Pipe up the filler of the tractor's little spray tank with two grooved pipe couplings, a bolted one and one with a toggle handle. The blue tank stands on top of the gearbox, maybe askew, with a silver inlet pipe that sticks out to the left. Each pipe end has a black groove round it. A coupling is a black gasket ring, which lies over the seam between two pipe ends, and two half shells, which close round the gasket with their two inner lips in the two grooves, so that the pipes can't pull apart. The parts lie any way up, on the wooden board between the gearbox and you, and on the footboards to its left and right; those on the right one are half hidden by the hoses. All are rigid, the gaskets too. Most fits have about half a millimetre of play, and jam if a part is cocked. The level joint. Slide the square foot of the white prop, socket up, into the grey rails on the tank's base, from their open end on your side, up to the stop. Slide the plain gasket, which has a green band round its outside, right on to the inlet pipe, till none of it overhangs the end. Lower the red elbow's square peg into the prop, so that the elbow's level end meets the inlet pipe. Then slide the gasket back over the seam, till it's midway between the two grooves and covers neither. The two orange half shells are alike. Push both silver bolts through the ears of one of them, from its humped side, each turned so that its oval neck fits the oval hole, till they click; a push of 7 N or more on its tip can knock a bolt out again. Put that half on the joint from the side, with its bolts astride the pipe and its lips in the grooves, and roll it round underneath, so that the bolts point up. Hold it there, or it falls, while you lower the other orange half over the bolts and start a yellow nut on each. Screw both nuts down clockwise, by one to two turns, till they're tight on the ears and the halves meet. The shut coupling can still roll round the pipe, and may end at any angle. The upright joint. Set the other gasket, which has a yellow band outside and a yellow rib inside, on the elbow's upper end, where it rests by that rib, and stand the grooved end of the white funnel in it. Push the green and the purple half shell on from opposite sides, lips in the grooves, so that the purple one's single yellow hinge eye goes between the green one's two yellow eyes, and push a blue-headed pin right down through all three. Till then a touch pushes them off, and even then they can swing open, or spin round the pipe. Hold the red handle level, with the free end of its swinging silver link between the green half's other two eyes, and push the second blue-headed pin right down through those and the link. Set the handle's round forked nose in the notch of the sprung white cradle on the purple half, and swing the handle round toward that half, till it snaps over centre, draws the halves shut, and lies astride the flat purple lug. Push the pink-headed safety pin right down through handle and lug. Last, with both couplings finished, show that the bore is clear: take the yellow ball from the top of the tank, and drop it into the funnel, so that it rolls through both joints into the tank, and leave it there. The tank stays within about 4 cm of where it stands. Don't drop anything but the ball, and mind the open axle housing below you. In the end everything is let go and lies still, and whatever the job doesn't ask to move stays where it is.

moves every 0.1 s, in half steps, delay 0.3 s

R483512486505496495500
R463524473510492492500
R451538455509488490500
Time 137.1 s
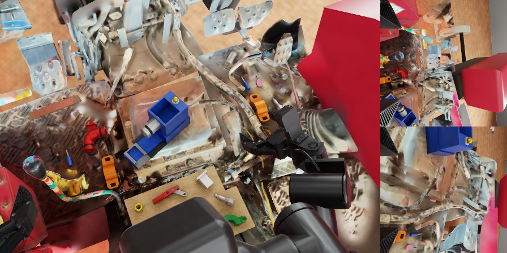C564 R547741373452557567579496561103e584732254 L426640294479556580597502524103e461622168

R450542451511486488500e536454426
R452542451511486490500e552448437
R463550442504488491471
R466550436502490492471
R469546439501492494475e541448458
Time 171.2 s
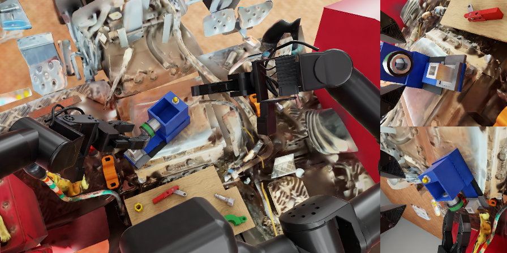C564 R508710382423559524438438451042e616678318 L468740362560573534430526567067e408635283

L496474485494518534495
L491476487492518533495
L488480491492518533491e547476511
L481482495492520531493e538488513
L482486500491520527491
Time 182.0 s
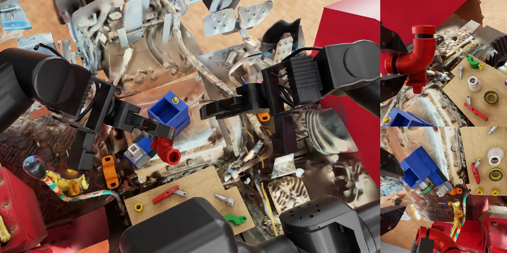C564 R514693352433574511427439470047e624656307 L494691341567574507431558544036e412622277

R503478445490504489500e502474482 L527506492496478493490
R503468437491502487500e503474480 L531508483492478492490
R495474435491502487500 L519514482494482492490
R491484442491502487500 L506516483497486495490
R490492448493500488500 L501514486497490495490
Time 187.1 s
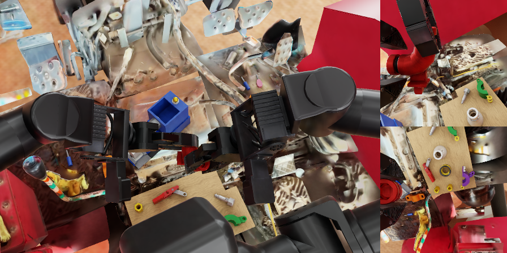C564 R506694321451587499414451485036e618631303 L504694336571568520429568520047e407618269

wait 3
L492492498
L484486496
L474476496
L466472496
L450472502496492507500
L436476509494486517500
L431486520496486517500
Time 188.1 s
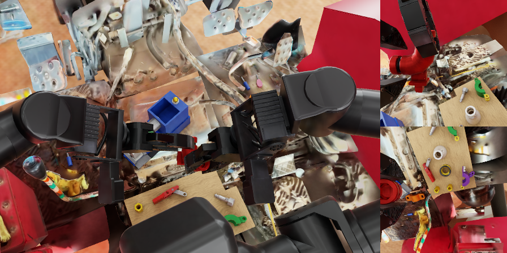C564 R506694321451587499414451485036e618631303 L500690334571568520430568521047e406617266

L430496526496488516500
L427504528497488514500
R489508512497506497490 L429504528497488512500
R480514524493510496490 L429506528497490512500e510492500
R476518531493512494490 L431508529497490512500e511492505
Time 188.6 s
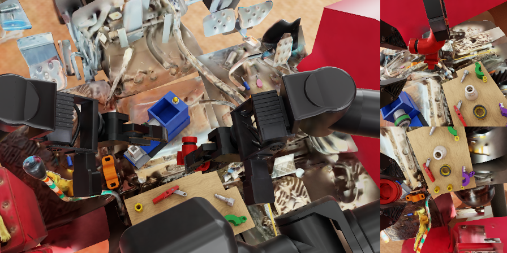C564 R506694321451587499414451485036e616629304 L483688338559578523419558510047e406614262

R466526531490518491490 L431510529497490512500
R458534531488520489490 L429510528497490512500
R456538530488520489490 L429510528497490512500
R453540524488520489490 L432512527495490511500
R448544520488520489490 L430512526495490511500
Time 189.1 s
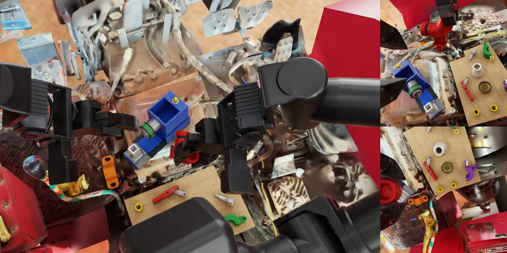C564 R498699328455590498410455501036e605619309 L465690345549584526413550502047e407614262

R446546518488520489490 L432514527498490510500
R447544516488520489490 L432512527498490510500
R447542516488520489490e415500543 L430512526497490512500
R447540516488520491490e422510543 L430512526497490512500
R451538515486520490490 L430512524497490512500
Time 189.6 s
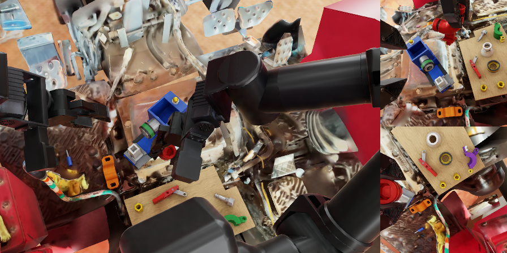C564 R485709333463593496409465523036e583610318 L448692351539588527409542493047e408615266

R452536519488520491490 L430512526497488514500
R454534522488518491490 L432510525497488514500
R450536527486522488490 L439510522497490512500
R447538532485526486490 L441510521498492510500
R461528524490518491490 L460508513499494506500
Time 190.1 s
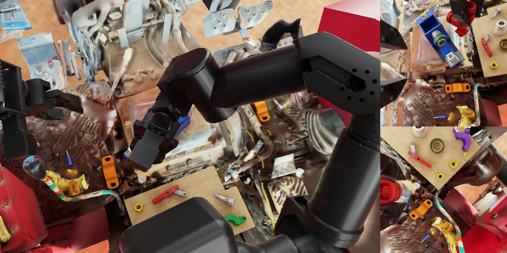C564 R472718338470595491413477543036e564612327 L431693357526592528406531484047e409618270

R467524525492514492490e460538527 L484506506
R467522527490516491490e462542528 L496504501
R464522522489516493490
R473518518493512494490
R485510513497508497490
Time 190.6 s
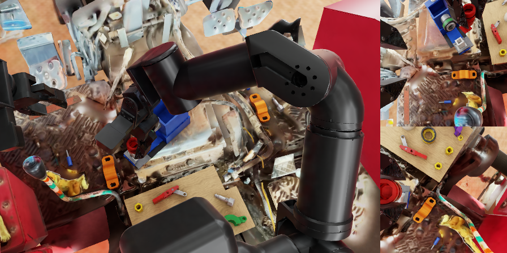C564 R463725345477596486421490560036e550619332 L423694360521593529406527480047e410620273

R487508509497506497490e494526515
R487508511497506497490e494530517
R484506508496506499490
R489506510497506497490
R490506508
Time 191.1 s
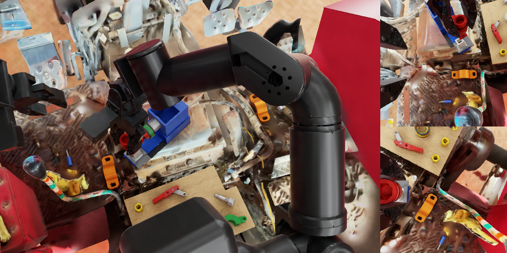C564 R458728348480597484425496567036e544625336 L422694360521594529406527480047e410620273

R490506508499504498490e495524511
R490504508497504497490e497526514
R489502503
R495502505
hold
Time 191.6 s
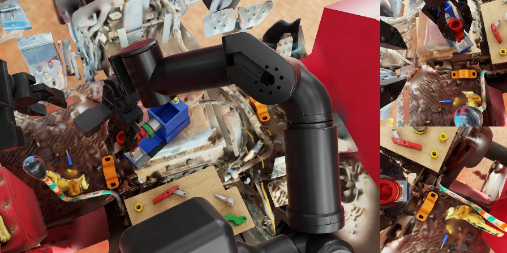C564 R456730350482597482428500569036e541629338 L422695360521594529406527480047e410620274

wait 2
R501502502
R503506503
R507508504500498500490
R509508504
R506508501e512520511
R502508499e511522513
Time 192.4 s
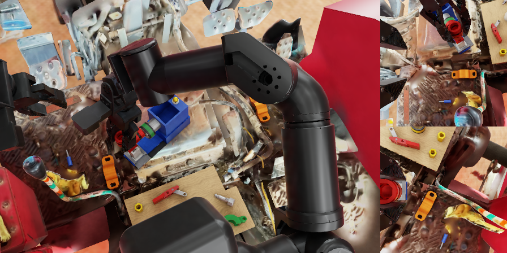C564 R456731351482597482428499569036e541632339 L422695360521594529406527480047e410620274

R500508498
R503508497
R502506499
R502506499
R502510500
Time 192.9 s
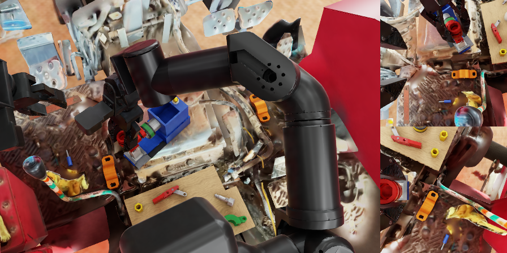C564 R457732351482597482428500569036e543635341 L422695360521594529406527480047e410620274

R502514500e506520510
R502512500e506522510
R500512500
R500512500
R501510502
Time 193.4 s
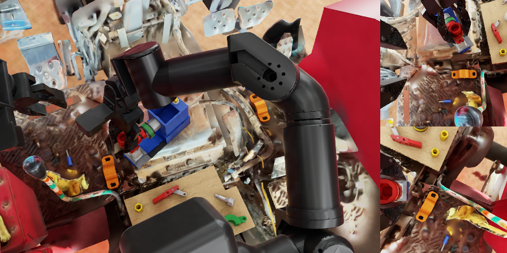C564 R457734351482597481428500569036e543637341 L422695360521594529406527480047e410620274

R501508502
R500506502
R500506502
R501506502e506516508
R502504500e507516506
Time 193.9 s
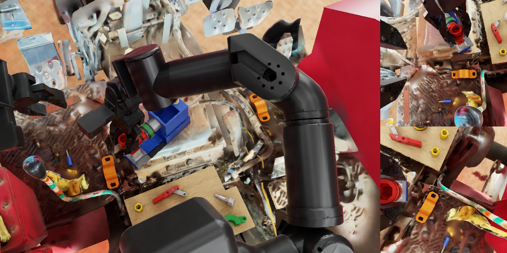C564 R457736351482597481428500569036e544639342 L422695360521594529406527480047e410620274

hold
hold
hold
R502502500500500500522
R502502500500500500522
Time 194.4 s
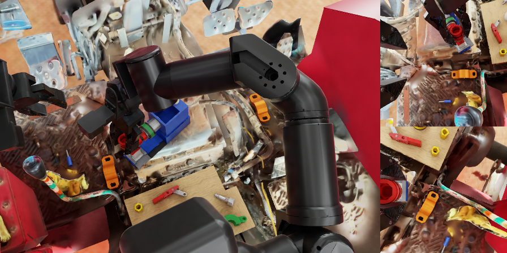C564 R457737351482597481428500569036e544640343 L422695360521594529406527480047e410620274

R500502500500500500519
R500502500500500500508
hold
hold
hold
hold
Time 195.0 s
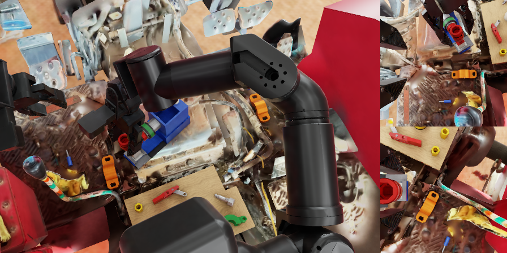C564 R457737351482597482428499569056e545640343 L422695360521594529406527480047e410620274

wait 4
R502490500
R503478503
R506464508
R506456510
R523462524505498505500
R539472536512498511500
R549500545513502513505
R543516535511502513505e572516507
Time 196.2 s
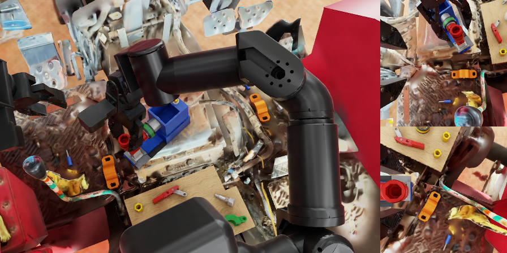C564 R459730354481597483427498568056e549638343 L422695360521594529406527480047e410620274

R539524528510502511500e560522506
R529520517506502510500
R520514511503500505500
R517512508503500505500
R513512507505500505500
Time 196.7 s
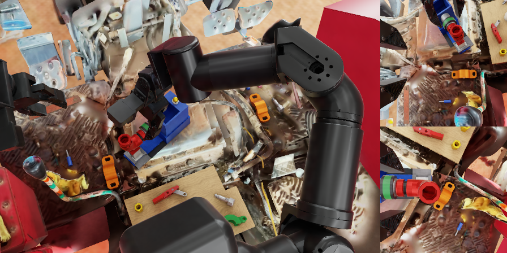C564 R469732363470595494429482568060e563639344 L422695360521594529406527480047e410620274

R515512508503502505500
R511510505
R511508505501500502500
R509508504503500503500
R511508505503502503500
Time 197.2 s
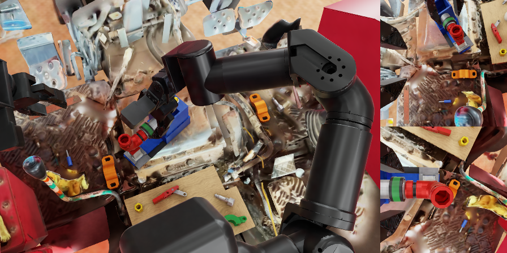C564 R472735366466594497430477568060e569641343 L422695360521594529406527480047e410620274

R511508505
R507504504501500502500
hold
hold
hold
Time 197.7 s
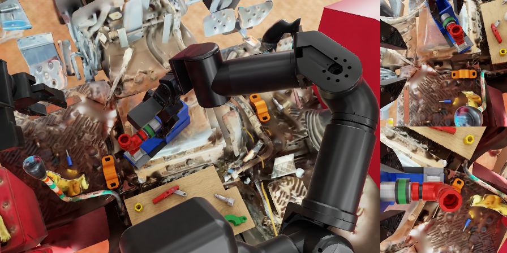C564 R474737367464593499431474568060e572642343 L422695360521594529406527480047e410620274

hold
R496510499
R492520498
R492524500
R491522502
R493518502
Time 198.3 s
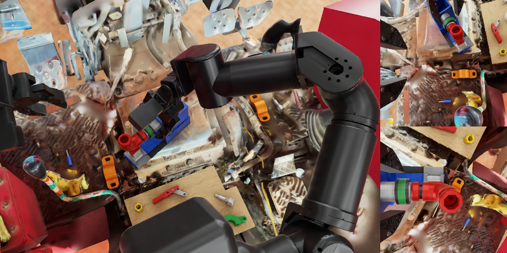C564 R473739367464593499431474567060e572643344 L422695360521594529406527480047e410620274

R493514502
R495512503
R495512503
R497510503
R497508503
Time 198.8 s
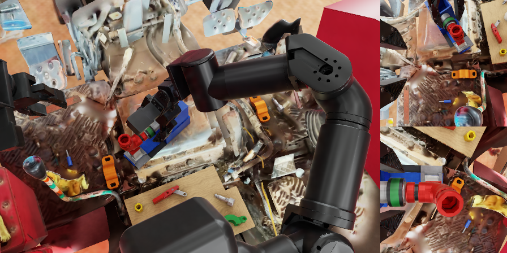C564 R472743367464593499431474567060e569645345 L422695360521594529406527480047e410620274

R495508503
R498504501500500500486
R500502502500500500486
R499500504500502500489
R499500504500502500495
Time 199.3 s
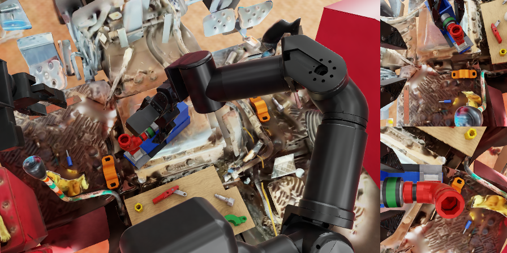C564 R471745366464593499431474567058e568646345 L422695360521594529406527480047e410620274

hold
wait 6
R499500498
R497500495
R494500492
R492500492
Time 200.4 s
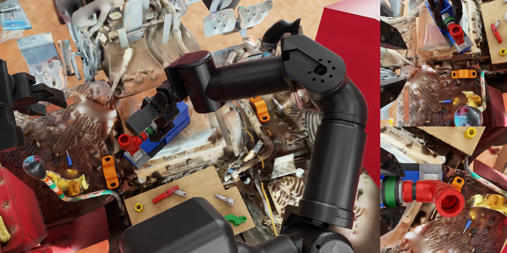C564 R471745367464593499431474568048e568646345 L422695360521594529406527480047e410620274

R492500490
R492500490
R492498490
R490498489
R490498489
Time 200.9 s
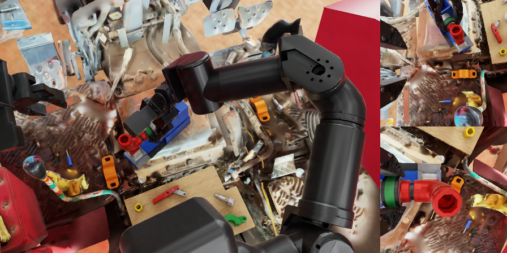C564 R470745366464593499432474568048e567646345 L422695360521594529406527480047e410620274

R492498490
R494498492
R495500495
R497500495
hold
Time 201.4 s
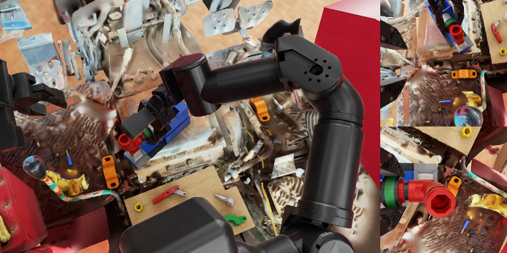C564 R469745365464593499432474568048e566646345 L422695360521594529406527480047e410620274

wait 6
R499500498
hold
hold
hold
hold
R498500500500500500521
R500500500500500500521
R500500502500500500516
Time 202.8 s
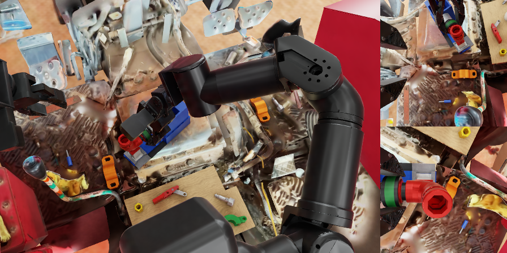C564 R468745364464593499431474568048e566646345 L422695360521594529406527480047e410620274

R500500502500502500506
hold
hold
hold
hold
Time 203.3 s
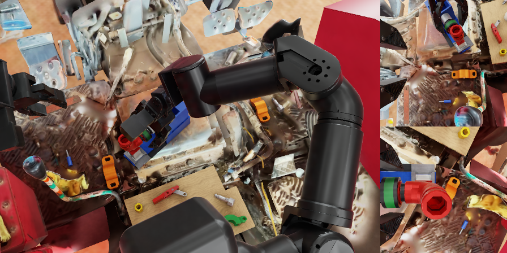C564 R468746364464593499432474568068e566646345 L422695360521594529406527480047e410620274

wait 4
R504488501
R508478500
R514464501
R516456502
R532442506510496500500
R546434507518492500500
R560450515521490499500
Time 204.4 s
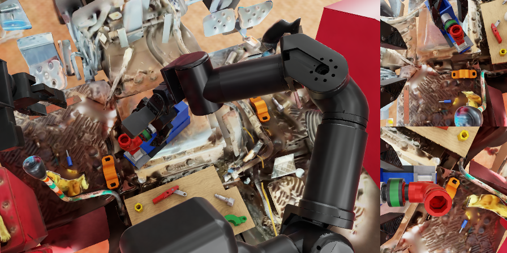C564 R470740364464593499432474569068e570643344 L422695360521594529406527480047e410620274

R567470520521490497500
R571480521521490497500
R543488510513494499500
R544500515509496498492
R558506524514492495492
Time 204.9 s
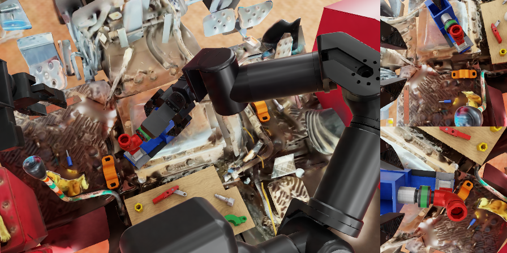C564 R485729368464593513426463556068e583637338 L422695360521594529406527480047e410620274

R571510530515492496493
R544506515509494498500
R544512515505494495490
R554516525510490494491
R568522533512492495493e548528479
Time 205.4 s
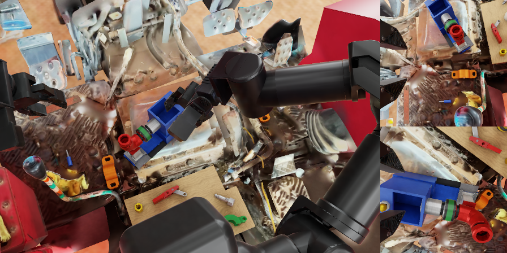C564 R497730373466592521422460548060e594638333 L422695360521594529406527480047e410620274

R544512523507496496500
R542514521505496495494
R552518531510492494494
R567528537508492494500
R542516522505496495500
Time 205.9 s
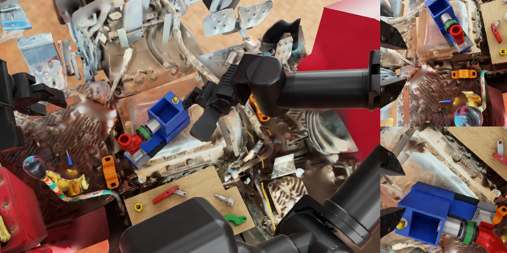C564 R508734379468591526416460537050e602642330 L422695360521594529406527480047e410620274

R541516524505496495500
R550522531508490494500
R565530538506490491500
R541518524503494495500
R541516526505494495500
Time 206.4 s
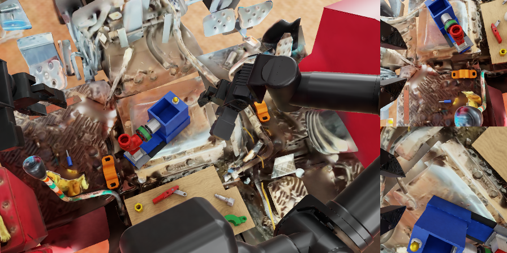C564 R521739386470591530412462527046e606645327 L422695360521594529406527480047e410620274

R550522531506488491500
R563530538505490489500
R539520526504494493500
R539524524504492493500
R548530530504488491500
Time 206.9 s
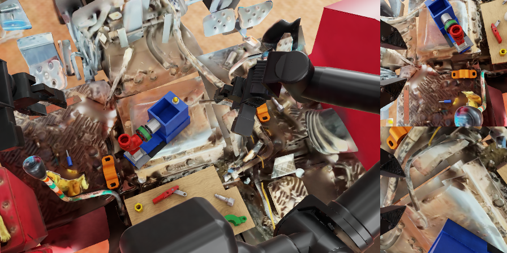C564 R533745394474591532407467517046e608647326 L422695360521594529406527480047e410620274

R563536538503488488500
R540524522502492492500
R539526524500492490500
R546534530501486488500
R559540539503484486500
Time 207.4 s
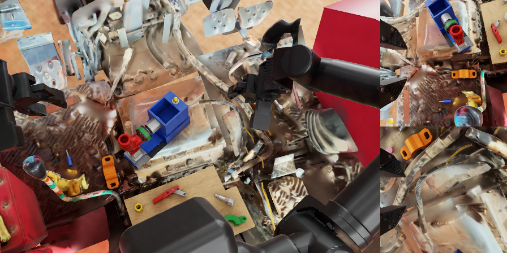C564 R543751401477592533404473507046e605647329 L422695360521594529406527480047e410620274

R540530522500490490500
R536532521498490489500
R540542530499484487500
R551550535500482484500
R535536519499490487500
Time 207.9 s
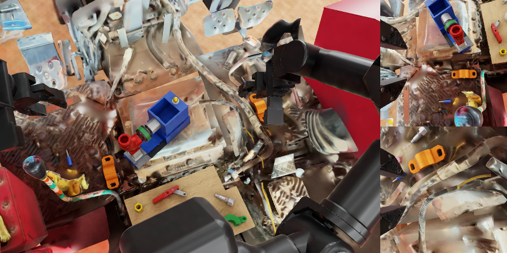C564 R552758408480593531402481495046e599648333 L422695360521594529406527480047e410620274

R527540517498490489500
R523546522498484489500
R528548521497484487500
R525540514497488489500
R518526509500494492500
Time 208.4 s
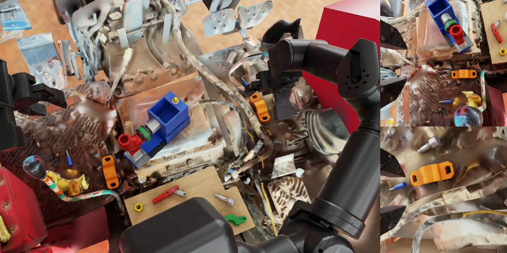C564 R559768415485595529402491481046e589651340 L422695360521594529406527480047e410620274

R513524505499494494500
R509522506499494494500
R509522506499494494500
R507518504499496496500
R507516504499496496500
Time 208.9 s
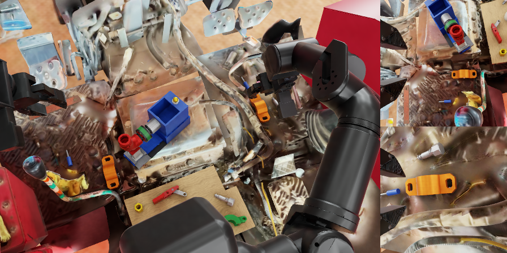C564 R562775418489596527404496473046e581656344 L422695360521594529406527480047e410620274

R507514504
R507514504499496496500
R510514502
R506510501
R506504501
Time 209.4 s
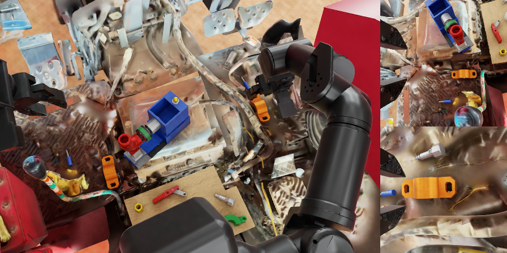C564 R562779419490596526405499470046e578659345 L422695360521594529406527480047e410620274

R504500501
R504500501
R504500501
R504500501
R504500501
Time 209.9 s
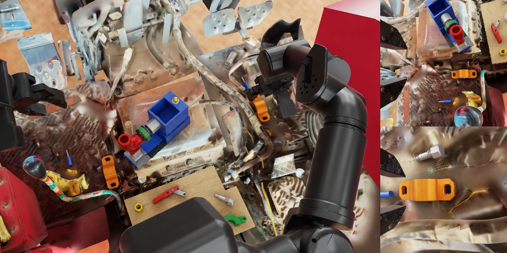C564 R563780419491596525405499469046e576661346 L422695360521594529406527480047e410620274

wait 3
R499512504499498498500
R498522508
R499528506
R499526504
R495522503
R495518503
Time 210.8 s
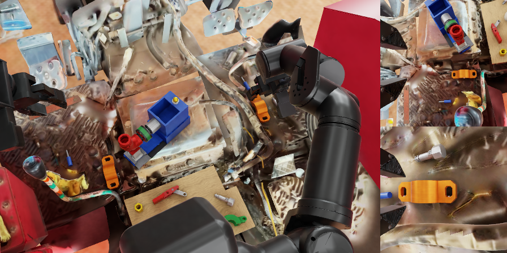C564 R563783420492597525405500468046e573664346 L422695360521594529406527480047e410620274

R495516503
R495514505
R495512503
R496510501
R496510501
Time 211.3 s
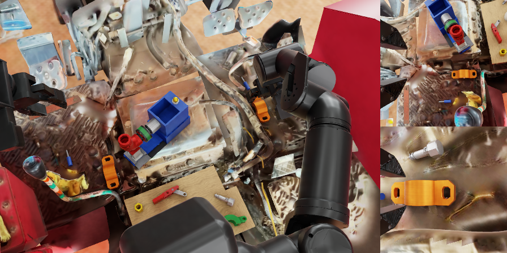C564 R563788421492597525405500468046e571669347 L422695360521594529406527480047e410620274

R496506501500500502460
R498502500500500502460
R498500501500500500464
R498500501500500500463
R498500500500500500463
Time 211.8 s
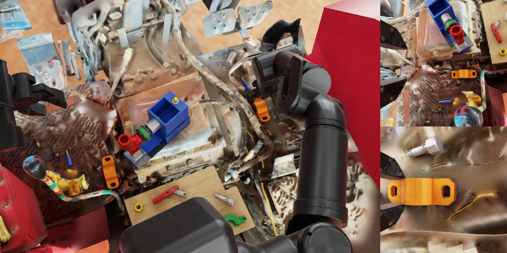C564 R563789422492597525405500468038e569672347 L422695360521594529406527480047e410620274

hold
hold
hold
hold
R498482500 L525498498500502492500
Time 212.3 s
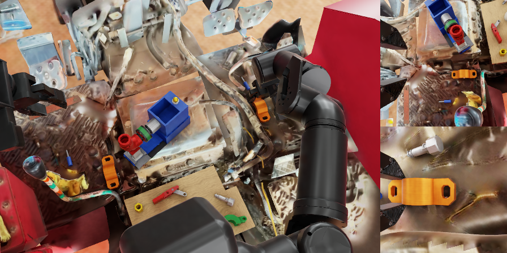C564 R563789422492597525405500468038e570671347 L422695360521594529406527480047e410620274

R498462500 L548494497500504484500
R501440504500500508490 L565492493499508477500
R503430503501500515490 L570492490498508473500
R507438504501500513490 L560494492497506477500
R497436495502500519490 L556494491499506477500
R489430487500500527490 L562490488500508475500
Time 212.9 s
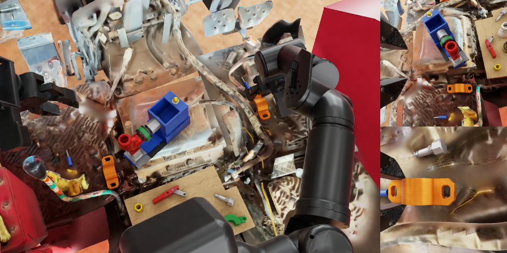C564 R562780421487596524405495468038e574664346 L435693359536589527410541484047e409621274

R490434489500502525490 L559490487499506477500
R482436488500502525490 L559492487497506477500
R475436477500502527490 L561490486498508475500
R477436478500502525490 L559492487497508477500
R471438476498502526490 L557494487497506477500
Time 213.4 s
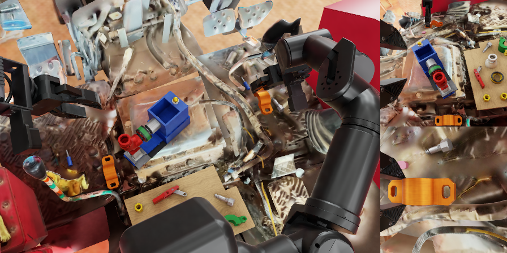C564 R559765418468592523408476468038e586654341 L450690357554580524419558488047e407624274

R467438476498502526490 L559494485498506475500
R465438473498504526490 L557494485496506474500
R461438472498504526490 L555496486495506476500
R461440472498504526490 L552498488495508476500
R462440470496504526490 L552498488495508476500
